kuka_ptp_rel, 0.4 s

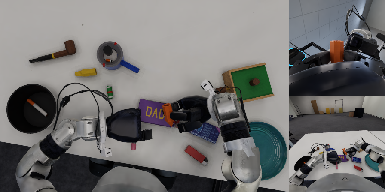R joints -59 -35 77 42 61 64 74, 261 -39 140, -37 77 53, 6 59 -81, 21, tips -19 67 118, -20 103 119, -53 46 56. L joints -4 41 -29 -19 39 -36 -20, 193 38 62, -9 -21 -97, 6 -98 20, 13, tips 6 74 121, 12 103 120, 51 52 62. Camera 234 20 751, 10 2 -99, 22 -98 0

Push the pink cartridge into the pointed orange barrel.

R: GRIP(0.0)
L: PTP_REL {A1 -10.06, A2 0.55, A3 3.17, A4 -3.70, A5 -11.53, A6 7.88, A7 -9.92}
L: GRIP(0.0)
